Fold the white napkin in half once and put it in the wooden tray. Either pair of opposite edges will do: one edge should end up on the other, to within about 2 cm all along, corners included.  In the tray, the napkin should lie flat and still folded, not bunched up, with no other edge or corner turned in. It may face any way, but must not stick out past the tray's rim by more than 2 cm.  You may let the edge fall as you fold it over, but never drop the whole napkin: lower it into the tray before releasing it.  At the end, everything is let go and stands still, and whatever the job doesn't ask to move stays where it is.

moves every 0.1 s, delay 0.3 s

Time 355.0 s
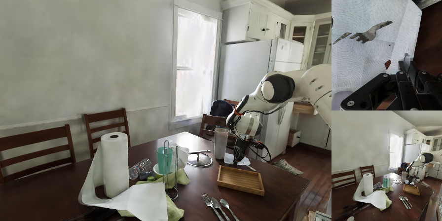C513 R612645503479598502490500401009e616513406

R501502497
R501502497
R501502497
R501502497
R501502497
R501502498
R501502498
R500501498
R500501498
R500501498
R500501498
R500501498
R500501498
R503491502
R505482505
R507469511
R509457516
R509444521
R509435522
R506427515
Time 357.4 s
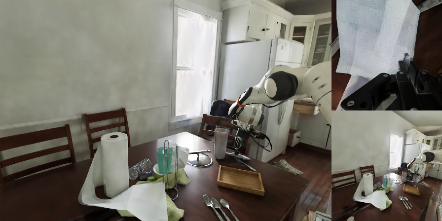C513 R615629511478597503491500400009e618509404

R487461449498504497491
R487476444498504497491
R487485442499505497491
R488488442500505497491
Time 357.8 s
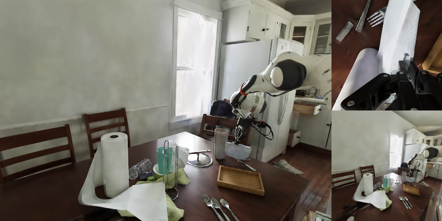C513 R613611507477597503490500401009e619499397

R490488445500505497491
R489487445501505497491
R489486445502505497491
R489486447502504497491
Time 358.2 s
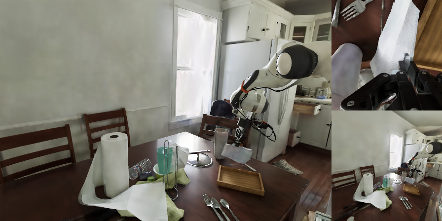C513 R608611493477597501487498401009e617490388

R488486446502504497491
R488486446502505498491
R488486449502505498491
R487486448502504498491
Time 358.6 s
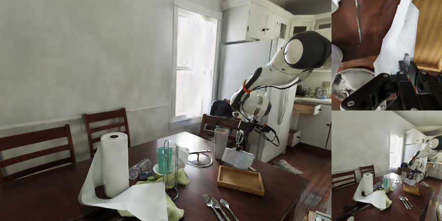C513 R604612480478598501485498401009e617483380

R486486448502503498491
R487487454502503498491
R487487454503502499491
R486488454503502499491
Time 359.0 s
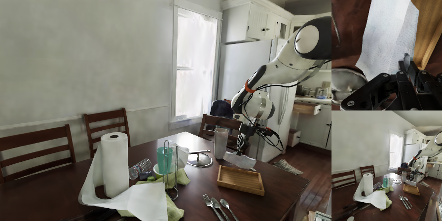C513 R600612466479598501482497402009e617478371

R488489458503502499491
R488489460503502499491
R490488465503502499491
R491488470503502499491
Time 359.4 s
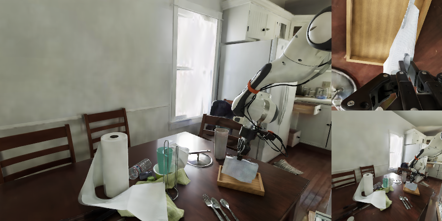C513 R596612454479598501482497402009e619474363

R493488475503502499491
R494488480503502499491
R496488486503502499491
R497488489503502499491
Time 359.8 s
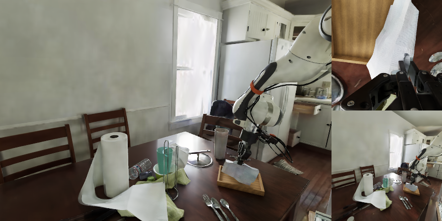C513 R593613445479598501482497402009e620472358

R497489490503502499491
R497489490502502499491
R496490490
R496489490503501500491
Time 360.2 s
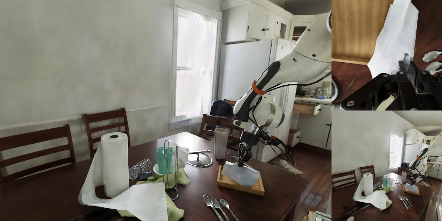C513 R591613441479598501482497402009e621471355

R496489492503501500491
R497489494503502500491
R498489497503502500491
R498489498503502500491
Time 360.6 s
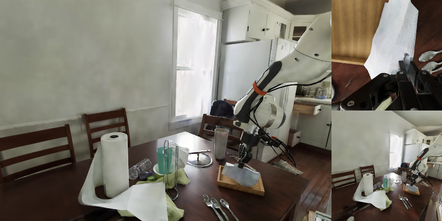C513 R591613439479598501482497402009e621471354

R498489499503502500491
R498489499503502500491
R498489500503502500491
R498489500503502500491
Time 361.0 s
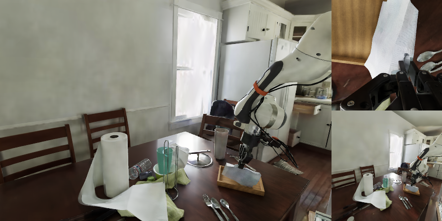C513 R591613438479598501482497402009e621470353

R498489500502502500491
R498489500502502500491
R498489499502502500491
R498489499502502500491
R498489499502502500491
R498489499502502500491
R495483492502502500491
R493478485
R493481482
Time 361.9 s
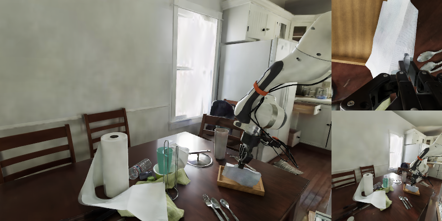C513 R591613438479598501482498402009e621470352

R494487482
R496493484
R497497486
R497499489
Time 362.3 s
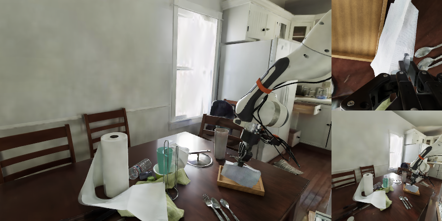C513 R588608434479598503480499402009e624469347

R498499493
R499498496
R500497499
R500497500
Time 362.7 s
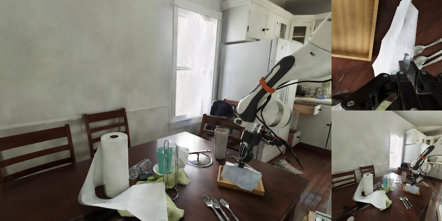C513 R588608431479598503480499402009e625469344

R500497501
R500498500
R500498500
R500498500
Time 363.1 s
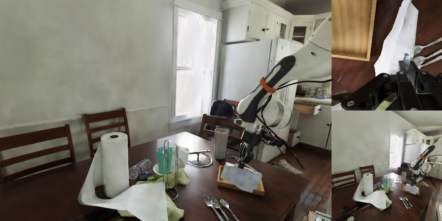C513 R587608430479598503480498402009e625469344

R500497501
R500497501
R500498501
hold
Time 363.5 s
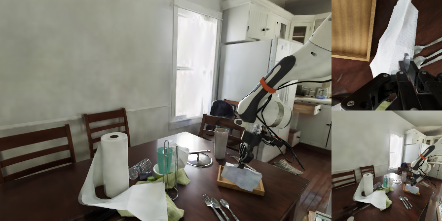C513 R587608430479598502480498402009e625469343

hold
hold
hold
hold
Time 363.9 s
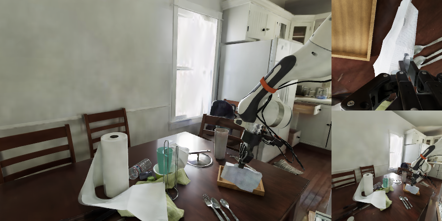C513 R587608430479598503480499402009e625469343

hold
hold
hold
hold
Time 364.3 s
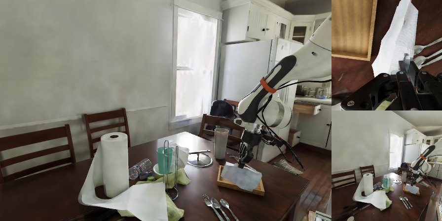C513 R587608430479598503480499402009e625469343

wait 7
R502511503
R503522506
R506531515
R507538524
R510535535
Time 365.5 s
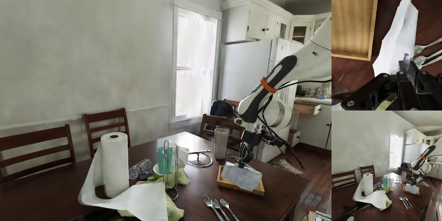C513 R588608431480598504480500402009e624469345

R512530545
R512526551
R513524554
R513523553
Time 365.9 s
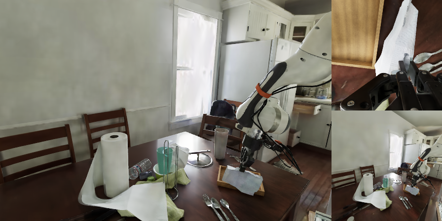C513 R591616436480598504479500402009e621471353

R513523552
R512523550498499502491
R512523550497499502491
R511523549497498502491
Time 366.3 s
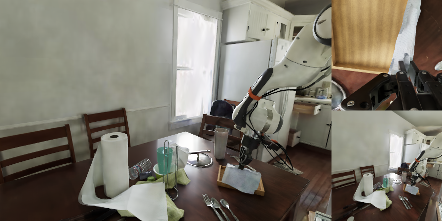C513 R596619449482598506479502402009e617475363

R511523549497498503491
R507524540497498503491
R504525530497499503491
R494525508497499503491
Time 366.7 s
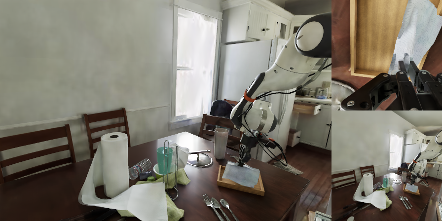C513 R601623462483598506479503402009e615479373

R486523490497498504491
R483525482498498504491
R484527481499499504491
R489523486
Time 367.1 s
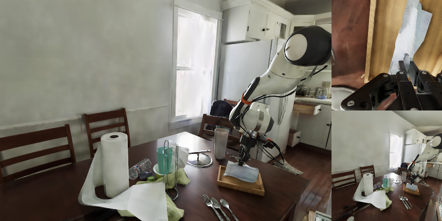C513 R603627466483598505479501402009e613483379

R493524490
R495524493
R496524494
R497522496
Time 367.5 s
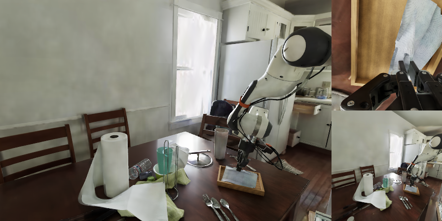C513 R600631462481598504479500402009e612484380

R497520497
R497519498
R497520498
R498523497
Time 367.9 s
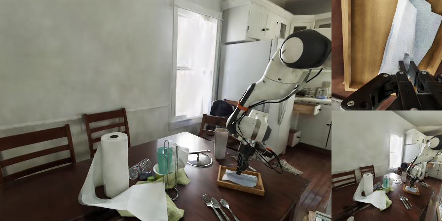C513 R599635460481598504479500402009e612485381

R498524497
R498520498
R497516500
R496512502
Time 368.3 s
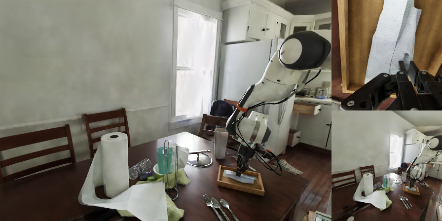C513 R599638459481598504479501402009e612486382

R496510502
R496509503
R496509502
R496509502
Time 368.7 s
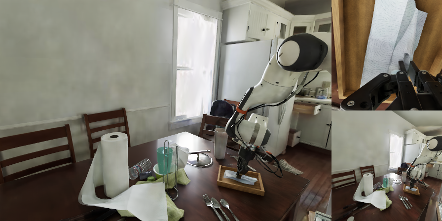C513 R599640458482598504480500402009e611487384

R496509502
R496509502
R496509502
R497509503
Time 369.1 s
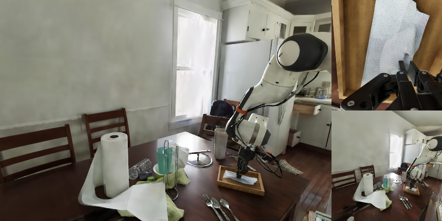C513 R599640458482598504479500402009e611487384

R498507504
R498505504
R498503503
R498502503
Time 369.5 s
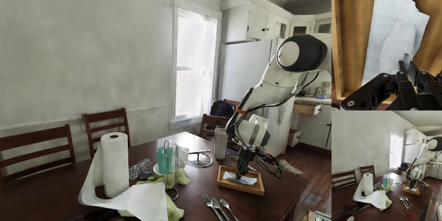C513 R599641458480598504480500402009e612488384

R499502502
R499502502
R499502502
R499502502
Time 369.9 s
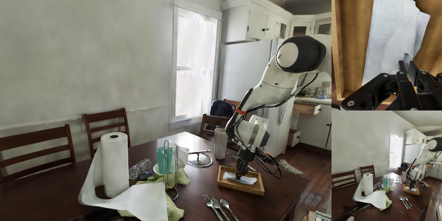C513 R599641459480598504480500402009e612488385

R499502501
R500501501
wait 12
R499500500500499500521
R499500500500499500521
R499500500500500500521
R500500500500500500512
hold
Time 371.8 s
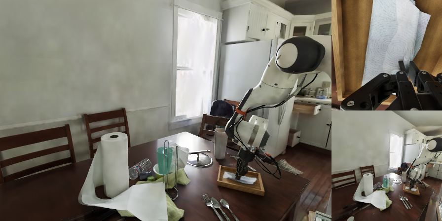C513 R599642459479598504480500402014e612489386

hold
hold
R499498500
R499498500
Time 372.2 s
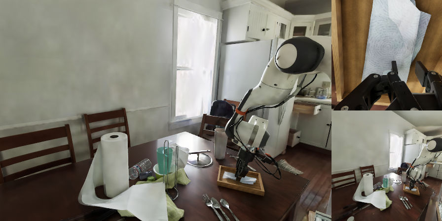C513 R599642459480598504480500402030e612489386

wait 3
R500489499
R500480499
R501463499499500497512
R503448497498500494512
R504436492496500491529
R503431487496501489520
R504433482495501488536
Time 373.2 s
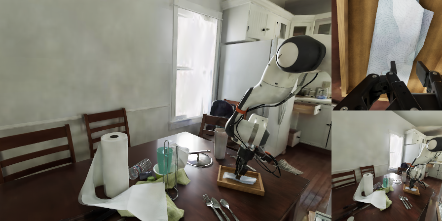C513 R599637462482598505481501402041e612486382

R506438479495502487528
R507451479496502489526
R508462481497502491517
R508478482497502494509
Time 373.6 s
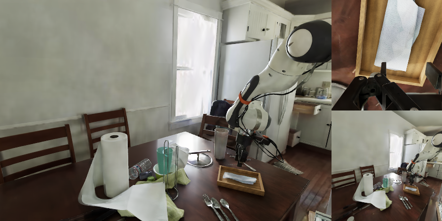C513 R599621463491600503482501402063e612480374

R508489484497502496500
R507495485498502497500
R506497486498501497500
R505497487498501497500
